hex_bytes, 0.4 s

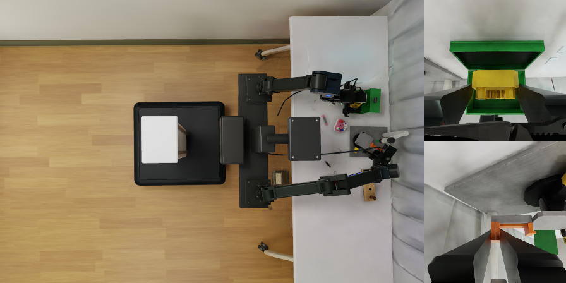R 854 1905 -1, 36 71 60, -86 0 52, 10. L 747 1928 244, 80 60 -6, 7 0 100, 64. Camera 1983, 2 100 2, 100 -2 0

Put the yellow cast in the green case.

800800800800800800FFF801806800800800800699
